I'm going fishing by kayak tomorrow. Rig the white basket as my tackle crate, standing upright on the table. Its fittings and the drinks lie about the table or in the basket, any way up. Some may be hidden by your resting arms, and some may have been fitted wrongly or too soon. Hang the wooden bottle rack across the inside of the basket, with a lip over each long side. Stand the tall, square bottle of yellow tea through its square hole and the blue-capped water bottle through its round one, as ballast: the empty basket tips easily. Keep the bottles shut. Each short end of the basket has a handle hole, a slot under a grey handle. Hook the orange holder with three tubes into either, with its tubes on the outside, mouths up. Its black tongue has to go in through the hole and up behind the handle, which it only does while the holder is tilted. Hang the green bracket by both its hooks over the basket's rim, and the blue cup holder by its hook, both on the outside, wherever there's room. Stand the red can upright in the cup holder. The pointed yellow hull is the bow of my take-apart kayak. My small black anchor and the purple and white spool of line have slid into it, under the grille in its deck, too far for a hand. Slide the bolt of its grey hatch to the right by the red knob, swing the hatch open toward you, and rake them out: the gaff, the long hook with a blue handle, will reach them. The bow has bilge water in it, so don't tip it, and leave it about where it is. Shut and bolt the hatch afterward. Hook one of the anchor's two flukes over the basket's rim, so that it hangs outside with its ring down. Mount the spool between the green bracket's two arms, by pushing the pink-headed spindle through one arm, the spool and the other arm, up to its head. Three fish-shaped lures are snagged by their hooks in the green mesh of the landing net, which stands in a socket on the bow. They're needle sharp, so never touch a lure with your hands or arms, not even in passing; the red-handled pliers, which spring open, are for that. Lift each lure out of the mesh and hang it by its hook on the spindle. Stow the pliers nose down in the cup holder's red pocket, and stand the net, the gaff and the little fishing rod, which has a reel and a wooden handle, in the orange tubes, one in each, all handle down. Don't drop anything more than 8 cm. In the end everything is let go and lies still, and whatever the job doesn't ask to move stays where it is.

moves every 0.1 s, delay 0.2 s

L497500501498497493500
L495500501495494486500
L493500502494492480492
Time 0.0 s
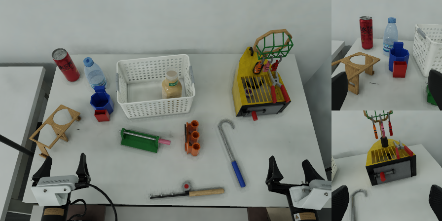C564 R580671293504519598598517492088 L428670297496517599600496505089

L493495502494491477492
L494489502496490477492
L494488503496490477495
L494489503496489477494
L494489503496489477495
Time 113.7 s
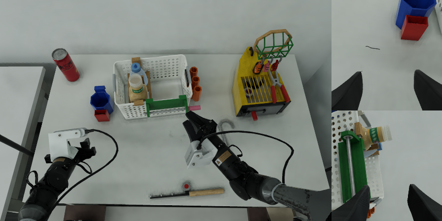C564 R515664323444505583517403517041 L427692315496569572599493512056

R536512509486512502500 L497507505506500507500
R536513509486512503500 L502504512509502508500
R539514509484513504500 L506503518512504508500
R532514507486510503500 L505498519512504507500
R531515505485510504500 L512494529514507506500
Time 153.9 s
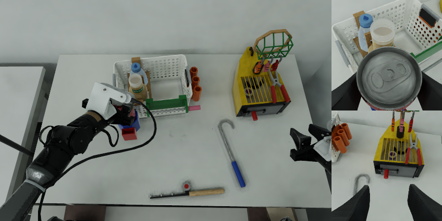C564 R581649306486557581598500517041 L466661335533560572591500458056

L500519501
L500518500
L500514500
L500512500
L500511500
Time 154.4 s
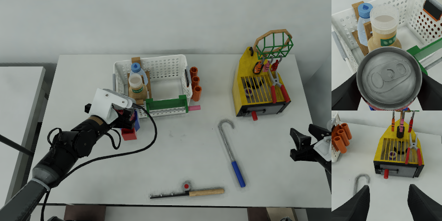C564 R581649306486557581598500517041 L466667335533560573591499459056

L500511500
L499511500
L499512499
L499509499
L499506500
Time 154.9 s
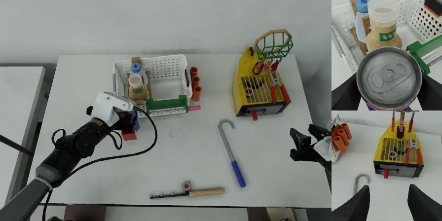C564 R581649306486557581598500517041 L466671335533560573591499459056

L499506499
L500505499
L500505499
L500505499
L499505499
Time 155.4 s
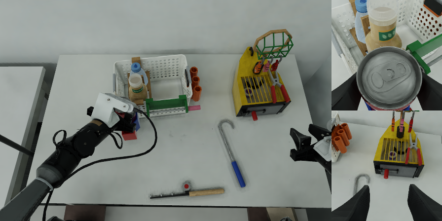C564 R581649306486557581598500517041 L466671335534559573591500458057

L499505499
L500505499
L500504499
L500504499
L500504499
L500504499
L500504499
L500503499
L500503499
L500503499
L500503499
L500503499
L500503499
L500503499
L500503499
R498510507495501499500 L500503499499500501521
R496519514490501499500 L500503499499500501521
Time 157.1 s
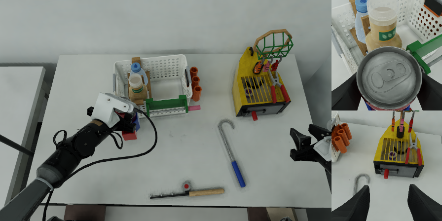C564 R581649306486557581598500517041 L466671335534559574591500459056

R497528522486503498500 L498496489499501500513
R500532526484505496500 L496487478
R503521519489505496500 L497488479
R504520520489505495493 L493484476499501499500
R503522523488504494493 L490482473500500499500
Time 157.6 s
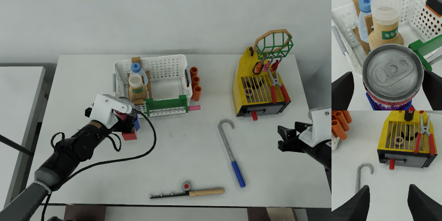C564 R577661313485573566598505517041 L464669333533558574591501459076

R502519521490503494500 L491484475
R503522522489503493500 L489485476501499499500
R503523525488502492500 L487486477502499499500
R503519522491502493500 L488489481
R503519522491502493494 L480492481500497500500
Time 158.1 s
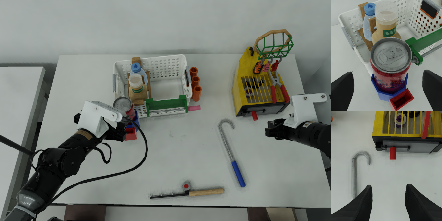C564 R576671320488585551599506513035 L460662325533556576592501460076

R503520523490501492494 L472494479499495501500
R503517521490501492500 L472496480498495501500
R503517518489500492500 L471498479496495501500
R503517517489500493500 L469500478494494501500
R505513514491499493500 L474501480494495501500
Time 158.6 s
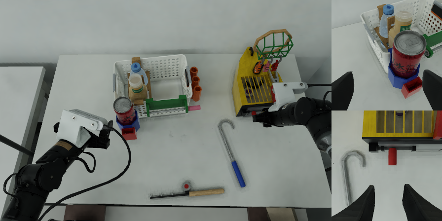C564 R574683330492594534599506509029 L449657319526554580594503467076

R506511511492499493500 L478498481494497499500
R506507509493499493500 L482495482495498498500
R507501506495498493500 L490493486496500497500
R508494501498498494500 L495491490498502496500
R509489498501497494500 L498490493499503495500
